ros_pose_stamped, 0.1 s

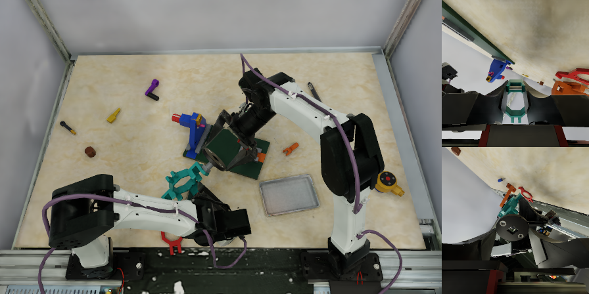R 242 6 173, -34 70 -63, -49 -71 -51, 78. L 186 65 73, 69 7 -72, -54 71 -45, 32. Camera -167 -35 953, 49 4 -87, 1 -100 -4
right_pose: {position: {x: 0.2421, y: 0.0059, z: 0.1729}, orientation: {x: -0.887, y: 0.175, z: 0.258, w: 0.341}}
right_gripper: {position: 0.0776}
left_pose: {position: {x: 0.1858, y: 0.0653, z: 0.0732}, orientation: {x: -0.362, y: 0.854, z: -0.113, w: 0.356}}
left_gripper: {position: 0.0320}

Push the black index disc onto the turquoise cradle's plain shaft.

right_pose: {position: {x: 0.2382, y: 0.0116, z: 0.1652}, orientation: {x: -0.887, y: 0.175, z: 0.258, w: 0.342}}
right_gripper: {position: 0.0357}
left_pose: {position: {x: 0.1851, y: 0.0667, z: 0.0730}, orientation: {x: -0.363, y: 0.854, z: -0.110, w: 0.356}}
left_gripper: {position: 0.0000}
